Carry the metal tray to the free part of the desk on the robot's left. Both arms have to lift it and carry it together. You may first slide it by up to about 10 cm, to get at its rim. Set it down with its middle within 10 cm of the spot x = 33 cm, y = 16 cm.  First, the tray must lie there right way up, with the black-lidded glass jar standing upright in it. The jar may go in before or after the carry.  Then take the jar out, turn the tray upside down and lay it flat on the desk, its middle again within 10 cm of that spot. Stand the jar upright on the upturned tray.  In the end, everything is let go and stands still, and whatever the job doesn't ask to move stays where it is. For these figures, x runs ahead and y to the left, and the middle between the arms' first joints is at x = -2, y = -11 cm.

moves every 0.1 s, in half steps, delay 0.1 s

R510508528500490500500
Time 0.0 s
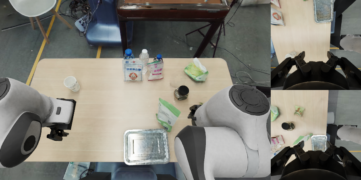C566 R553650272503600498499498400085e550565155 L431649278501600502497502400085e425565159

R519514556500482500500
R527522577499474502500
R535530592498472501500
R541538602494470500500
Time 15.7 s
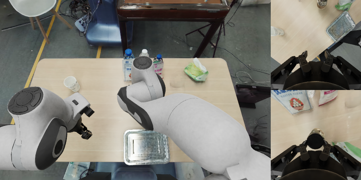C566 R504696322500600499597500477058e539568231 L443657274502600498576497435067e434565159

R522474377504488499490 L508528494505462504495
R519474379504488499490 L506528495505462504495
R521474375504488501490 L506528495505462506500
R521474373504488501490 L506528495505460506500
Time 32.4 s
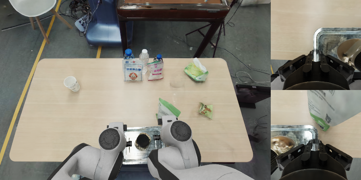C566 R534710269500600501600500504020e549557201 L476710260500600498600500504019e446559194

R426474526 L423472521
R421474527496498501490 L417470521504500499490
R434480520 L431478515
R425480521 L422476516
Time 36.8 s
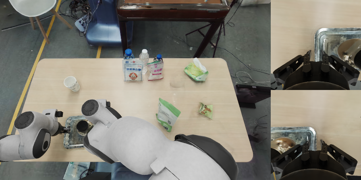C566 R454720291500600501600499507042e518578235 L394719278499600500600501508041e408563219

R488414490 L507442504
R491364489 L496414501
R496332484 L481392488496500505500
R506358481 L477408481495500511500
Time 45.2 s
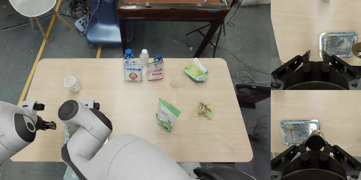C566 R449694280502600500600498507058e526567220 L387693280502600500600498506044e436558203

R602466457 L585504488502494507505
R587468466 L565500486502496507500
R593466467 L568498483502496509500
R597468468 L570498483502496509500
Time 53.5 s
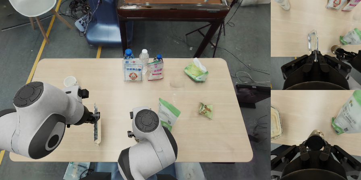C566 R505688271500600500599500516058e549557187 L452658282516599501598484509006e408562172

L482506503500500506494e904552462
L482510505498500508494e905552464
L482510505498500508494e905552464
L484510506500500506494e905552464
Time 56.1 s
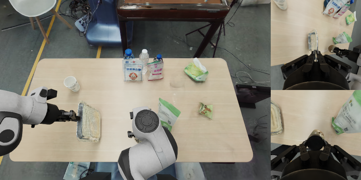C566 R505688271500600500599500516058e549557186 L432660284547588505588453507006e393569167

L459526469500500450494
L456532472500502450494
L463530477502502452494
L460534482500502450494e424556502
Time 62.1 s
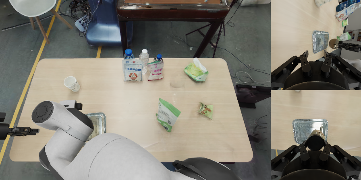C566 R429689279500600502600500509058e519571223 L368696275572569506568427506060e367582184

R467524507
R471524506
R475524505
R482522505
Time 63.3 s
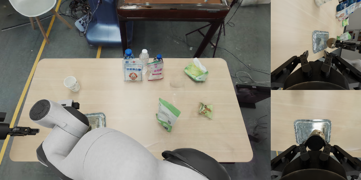C566 R425693281500600500600500509058e515575227 L368696275572569506569428506060e368582185

R501492498
R503494497
R505496497
R505496497
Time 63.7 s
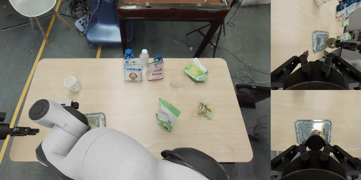C566 R424693281500600500600500509058e515575227 L368696275572569506569428506060e368582185

R507496498
R507496498
R507496498
R507496498
R502524501
R499554502
R498560501
R495560503
R492550506
R491540510
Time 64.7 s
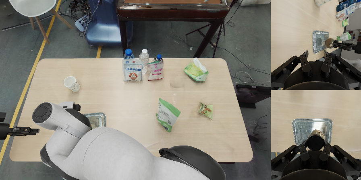C566 R425697280501600500600499509058e514576228 L368696275572569506569428506060e368582184

R491528510
R491520510
R491518510
R489516509
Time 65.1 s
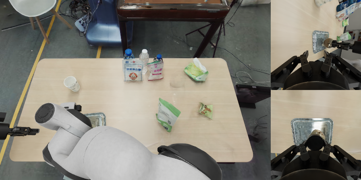C566 R425700280501600500600499509058e514577229 L368696275572569506569428506060e368582184

R491516508499502502527
R491516508500502500527
R492514506500502500527
R491508503500500500520
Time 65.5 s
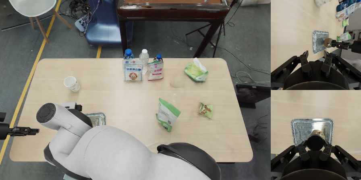C566 R425701281500600500600500509071e513578230 L368696275572569506569428506060e368582184

R492480500500500500508
R496452499
R501412498
R508378494
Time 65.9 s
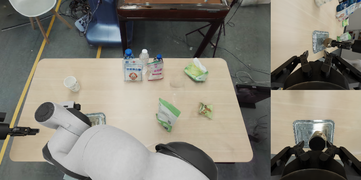C566 R422699282499600501600501509085e513578230 L368696275572569506569428506060e368582184

R512350487
R516336480
R519376477494500500500
R522424475492498500500
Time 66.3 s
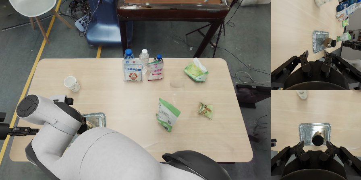C566 R421681284500600504600500507085e516574225 L368696275572569506569428507060e368582184

R521468477490496499500
R519496477490496499500
R517502478490496499500
R515502477489496501500
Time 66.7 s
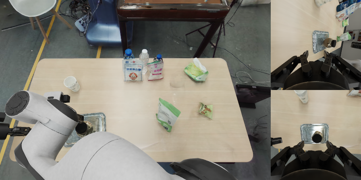C566 R422674284500600504600500507085e518571223 L368696275572569506569428507060e368582184

R514500481492498500500
R510498486
R509494492
R506492493
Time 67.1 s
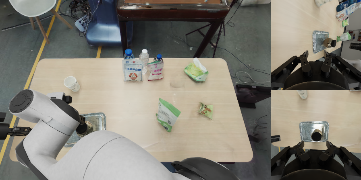C566 R423675282500600500600500508085e519571223 L368696275572569506569428507060e368582184

R506492495
R505492497
R504494499
hold
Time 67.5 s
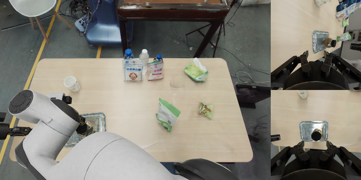C566 R423674281500600500600500509085e519570222 L368696275572569506569428507060e368582184

hold
hold
hold
hold
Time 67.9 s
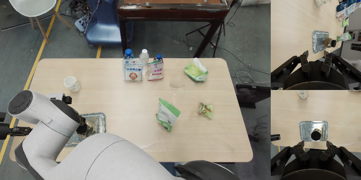C566 R424674281500600500600500509085e520570222 L368696275572569506569428507060e368582184

hold
hold
hold
hold
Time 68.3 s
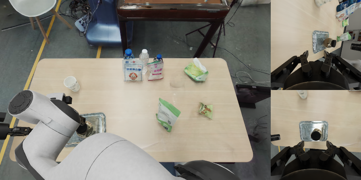C566 R424674281500600500600500509085e520570222 L368696275572569506569428507060e368582184

hold
hold
R496502501
R496502501
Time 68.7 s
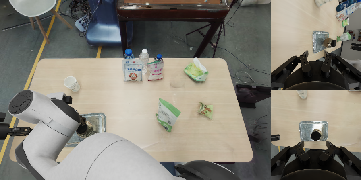C566 R424674281500600500600500509085e520570222 L368696275572569506569428507060e368582184

R496502501
R496502501
R496502501
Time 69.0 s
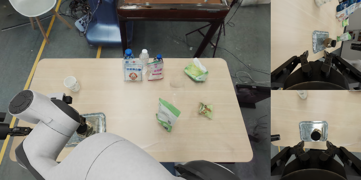C566 R424674281500600500600500509085e520570222 L368696275572569506569428507060e368582184

R496502501
R496502501
R496502501
R496502501
done
